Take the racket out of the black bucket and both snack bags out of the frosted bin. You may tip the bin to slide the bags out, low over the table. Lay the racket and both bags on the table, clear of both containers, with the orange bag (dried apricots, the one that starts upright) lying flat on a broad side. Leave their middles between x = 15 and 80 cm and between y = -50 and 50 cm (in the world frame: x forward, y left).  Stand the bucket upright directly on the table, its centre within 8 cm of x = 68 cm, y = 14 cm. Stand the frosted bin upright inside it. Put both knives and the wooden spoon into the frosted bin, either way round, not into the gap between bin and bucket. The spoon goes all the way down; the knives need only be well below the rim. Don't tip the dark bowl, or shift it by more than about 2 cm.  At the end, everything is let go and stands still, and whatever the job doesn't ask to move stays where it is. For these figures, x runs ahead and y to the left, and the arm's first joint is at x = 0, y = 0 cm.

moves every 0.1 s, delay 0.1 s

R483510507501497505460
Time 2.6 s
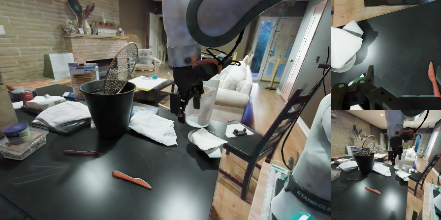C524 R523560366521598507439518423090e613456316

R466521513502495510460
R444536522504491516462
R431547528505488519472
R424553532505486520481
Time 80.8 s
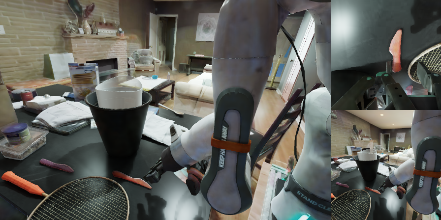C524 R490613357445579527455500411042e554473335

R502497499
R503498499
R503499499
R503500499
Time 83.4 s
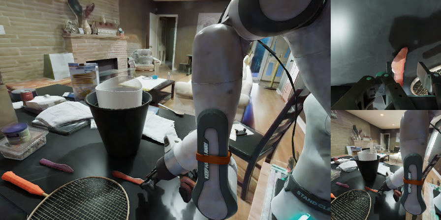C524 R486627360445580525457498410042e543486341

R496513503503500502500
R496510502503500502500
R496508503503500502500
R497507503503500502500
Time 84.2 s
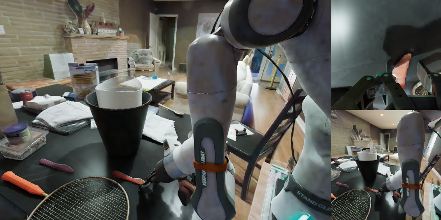C524 R485630361443578527458500409042e539490340

R501503501
R501503501
R502503501
R502503501
R503503501
R503503501
R503503500
R503503500
R503503501
R503503501499500499460
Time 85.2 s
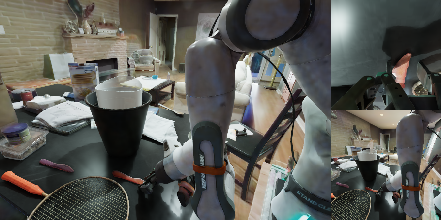C524 R485630361442577527458500409042e538491340

R503503500499500499460
R503503500499500499461
R503502496499500499471
R502502494498499499480
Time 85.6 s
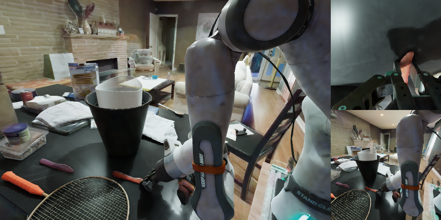C524 R485629363442577528457501410020e539491340

R502502494498499498480
R502502494498499498480
R502502493
R502502493
R502502494
R502502493
R502502493
R502502494
R502502494
R502502493
R502502493
R502502494
R502488493498499498490
R502473492497499497490
R503459490495497494490
R505444489494496492490
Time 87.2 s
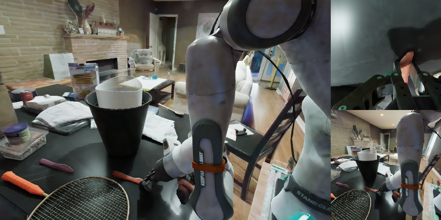C524 R485629362445579527457500410020e542487339

R507431488493494491490
R509423488493493491490
R512423489494492492490
R514426490495492492490
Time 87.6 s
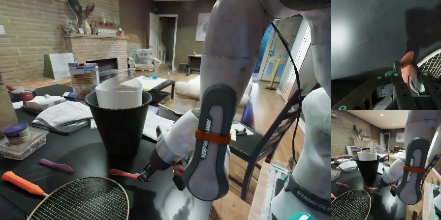C524 R483616359453586518458496409020e557472337

R515435492496492493490
R515443494497492494490
R514442495497492494490
R513439494497491492490
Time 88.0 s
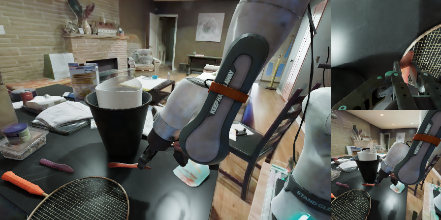C524 R484601357460591510462494408020e577460334

R510426497498489490490
R506414503499488489490
R501402509502485489490
R498397514505481488490
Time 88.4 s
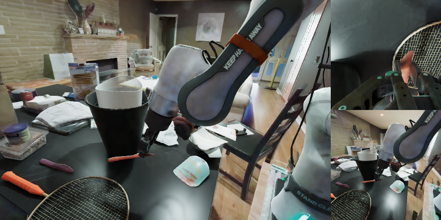C524 R485583356472596502471494404020e594456331

R495397522510476488490
R492400527513474488490
R489403531514472487490
R487406533515471487490
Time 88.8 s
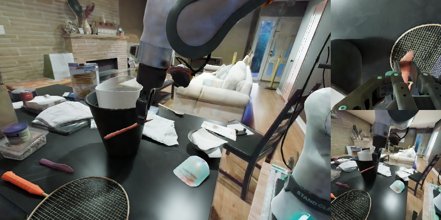C524 R483554361485599505493504400020e604454329

R484408536516470486490
R480410539516469486490
R474415545516466485490
R468419549516464484490
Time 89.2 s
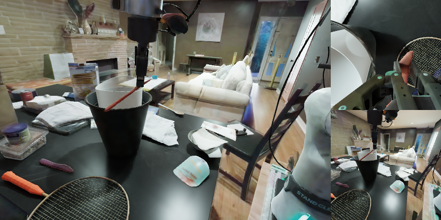C524 R481528371495598517523518404020e600455330

R463429557516461483490
R460438562516460483490
R458453569515459483490
R457464574515458483490
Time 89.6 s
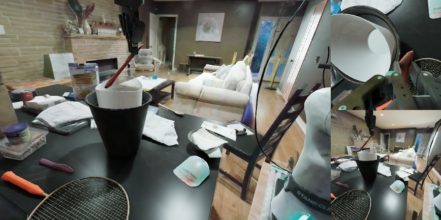C524 R473510387502595532560524424020e587457334

R456476578514458483490
R456484581513458484490
R457489579512459485490
R456490578511459487490
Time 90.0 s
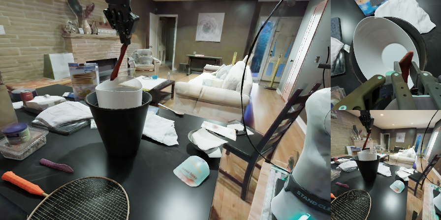C524 R462508410503590544588518457020e573463340

R462489565510466490490
R468487552509472492490
R478485532507481496490
R484483517505488499490
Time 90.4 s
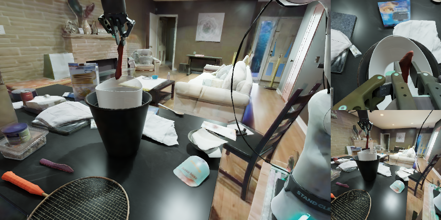C524 R455510426500587549598510483020e565468345

R489482508503492501490
R492482504503494501490
R494483504503495501490
R495485503502496501490
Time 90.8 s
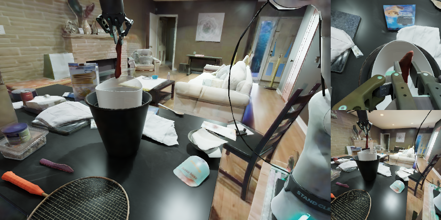C524 R453508428499586550599509487020e563469346

R496488503502497502490
R497493502
R499497501
hold
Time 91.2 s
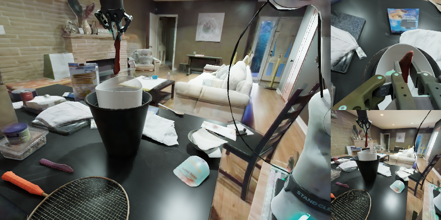C524 R452505428496585552599511490020e563469346

hold
R502501499
R502501499
R502501499
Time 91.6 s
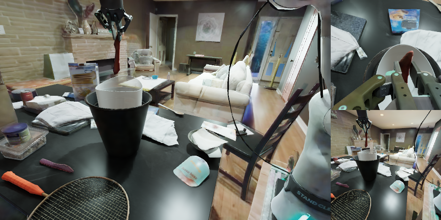C524 R451505429496585552599511490020e563469347

R502501499
R502501499
R502501499
R502501499
R502500499
R502499499
R502499499
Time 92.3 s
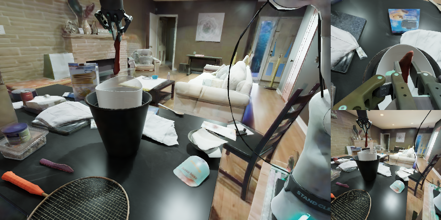C524 R452505429496585552599511490020e563469347

R501499499
hold
hold
hold
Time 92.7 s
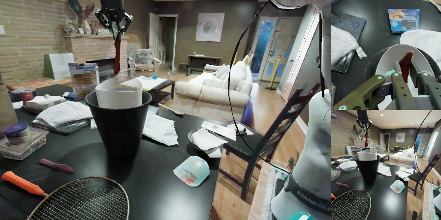C524 R452505428496585552599511490020e564469346

hold
R500520500499501500490
R501540500
R503567501497502500490
R506585502497503500490
R508593502496504500490
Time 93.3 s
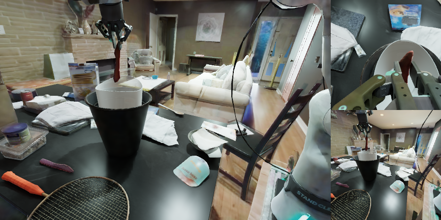C524 R451520428496586550599510490020e564469347

R509595502496504500490
R507594502496504500490
R504593503496503500490
R502588504495502500490
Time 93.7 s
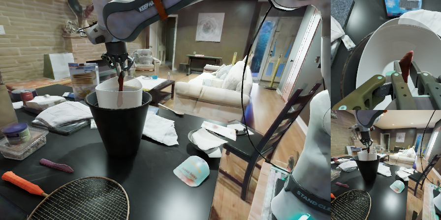C524 R454549427498589545599509488020e563470349

R500583506495502501490
R498569507495502501490
R498558508495502500490
R497550508494501500490
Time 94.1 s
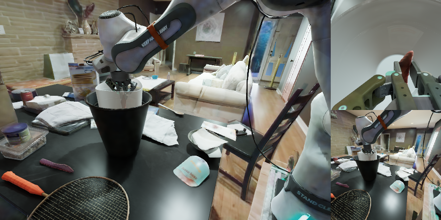C524 R455572428498591541599507488020e559474352

R496546507493501500490
R495544507492501500490
R495543506492500499490e486522521
R493530506494499500490e489518517
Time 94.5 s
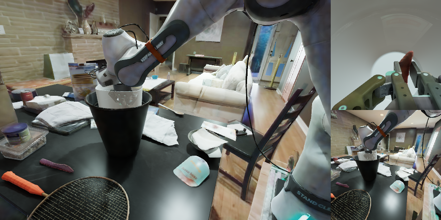C524 R457585428500593536599506486020e556477355

R491518506496499500490
R490507507
R490502506
R489501506
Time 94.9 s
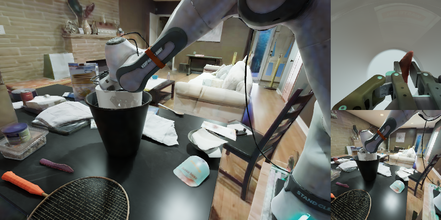C524 R457589428499594534599506486020e555480358

R490502506
R492502506
R495503504
R497502503
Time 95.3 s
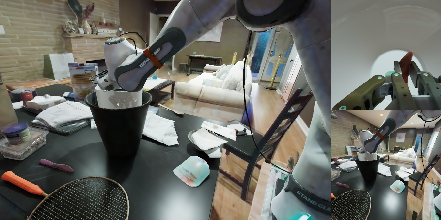C524 R455589430498594533599506487020e554481358

hold
hold
R501498499
R502498498
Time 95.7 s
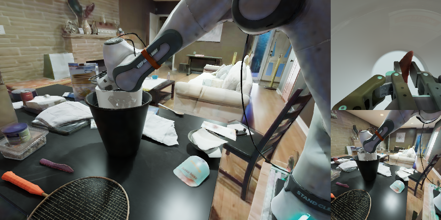C524 R454590430499594533599505487020e553482359

R502499498
R502499498
R502499498
R502499498
R502499498
R502499498
R502499499500500500522
R502499499500500500522
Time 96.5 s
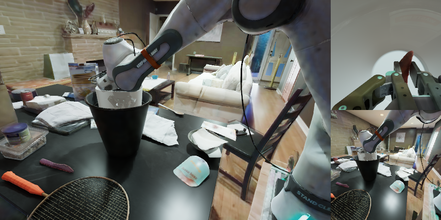C524 R454590430499595533599505487020e553482359

R502499499500500500522
R502499499500500500514
R502499499500500500505
R502499499
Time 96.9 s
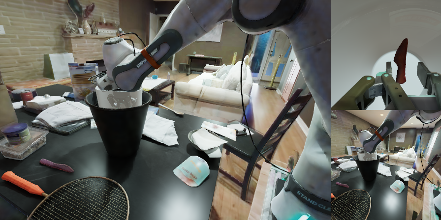C524 R454590430499595533599505487042e553482359

R502499499
R502499499
hold
hold
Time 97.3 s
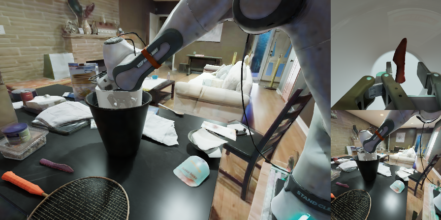C524 R455589430499595533599505487042e553482359

hold
hold
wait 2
R498483500503501501500
R497466499505501502500
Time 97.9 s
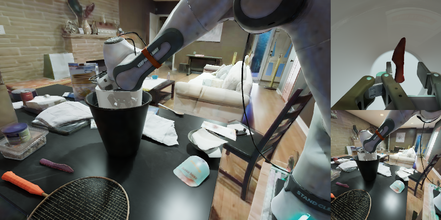C524 R455589430499595533599505487042e554480358

R497447498508502502500
R500435497510503502500
R503421498511503501500
R505413500511503500500
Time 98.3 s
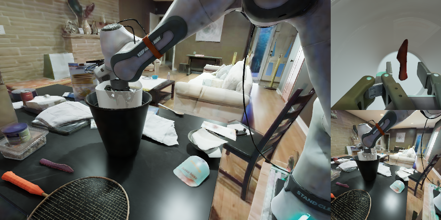C524 R452573428496592538599509487042e558476354

R506407503510503499500
R505402505510503499500
R498409499506508502500
R492417491502512504500
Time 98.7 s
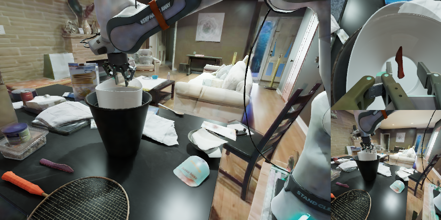C524 R454544426497590544598511485042e564469348

R482447473496522509500
R473474458491531514500
R467495448488537517500
R464504445486540519500
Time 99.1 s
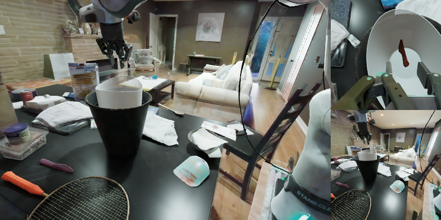C524 R451530415496592539590520462042e565467345

R462507447486542519500
R463506449485543519500
R463507450485542520500
R464510449485542520500
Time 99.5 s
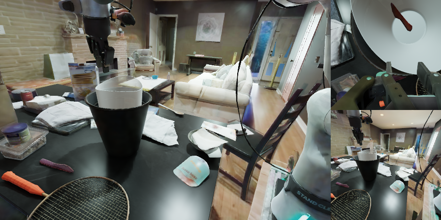C524 R442531396490596526563526426042e563468342

R463518451485541522500
R465528452485540524500
R469543455484539526500
R475552457484538527500
